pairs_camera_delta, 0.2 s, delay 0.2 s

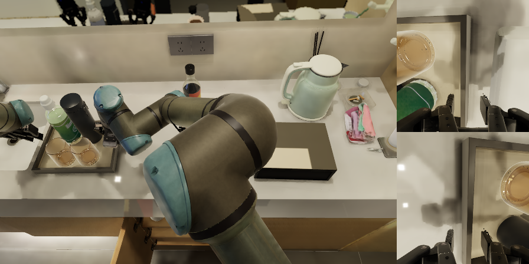R -302 14 995, -22 33 92, -98 -9 -20, 40. L -600 19 990, 29 31 90, -95 15 26, 39. Camera 864, -4 -57 -82

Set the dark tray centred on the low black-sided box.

R: position x=-5 y=+4 z=+13 rotation rx=-0.1 ry=+0.0 rz=-0.1 grip=-1 | L: position x=+11 y=+5 z=+21 rotation rx=-0.2 ry=+0.0 rz=+0.0 grip=+1
